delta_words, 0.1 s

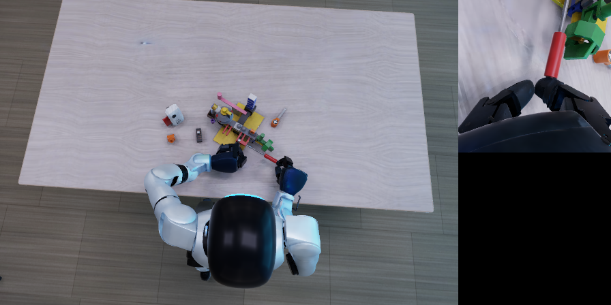R 181 968 176, -26 80 54, 25 -48 84, 0, tips -14 88 123, -12 94 122, -51 51 54. L 25 952 242, 37 45 81, 91 1 -42, 19, tips 1 69 126, 2 94 130, 43 43 56. Camera 996, 0 97 23, 100 0 0

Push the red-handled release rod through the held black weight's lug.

R left 2 up 3 tipaway 0t500500500i500500500m500500500 L close 19t500500500i500500500m500500500
